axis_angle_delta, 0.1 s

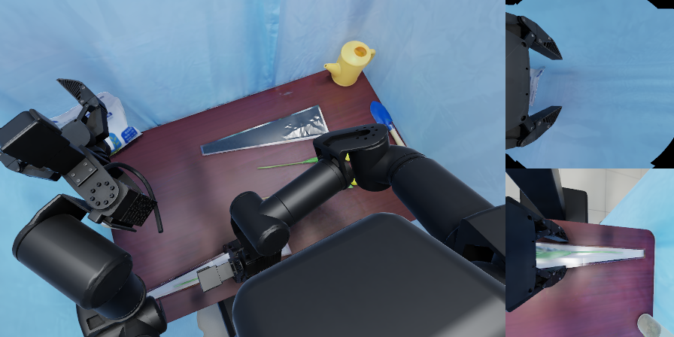R 138 117 10, 0 33 -95, 100 2 1, 62. L 487 293 470, 89 45 -5, 45 -89 0, 108. Camera 155 40 836, 26 -10 -96, -36 -93 0

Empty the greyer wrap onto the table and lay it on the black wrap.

right position: 0.1 -1.0 1.1; rotation: -0.97 0.22 0.06 0.3; gripper: 5.2
left position: 0.0 0.0 0.0; rotation: 0.12 -0.06 0.99 0.1
